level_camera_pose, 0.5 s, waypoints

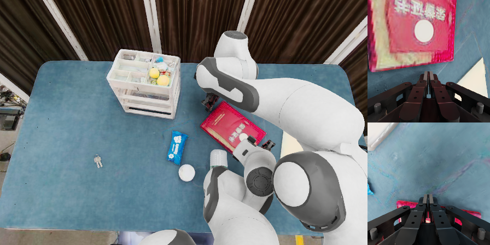R 101 833 399, -16 95 -28, 64 31 70, 1. L 291 832 218, 32 83 46, 55 -56 62, 1. Camera 864, 0 93 37, 100 0 0
R525708350484595472564531570001 L573708305532583546555444562001

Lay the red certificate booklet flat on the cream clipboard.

R525710350485595472564531570001 L573710305532583546555444562000
